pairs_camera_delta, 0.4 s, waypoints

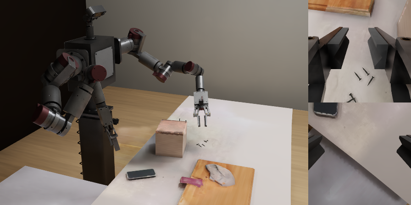R -172 203 1511, 27 93 23, 33 13 -93, 82. L 271 121 1906, -1 88 -48, -99 5 12, 24. Camera 912, 0 -94 -34

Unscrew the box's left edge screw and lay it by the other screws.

R: position x=+0 y=+0 z=+0 rotation rx=+0.0 ry=-0.1 rz=+0.0 | L: position x=-66 y=-68 z=-11 rotation rx=+3.5 ry=+9.2 rz=+2.2 grip=+1
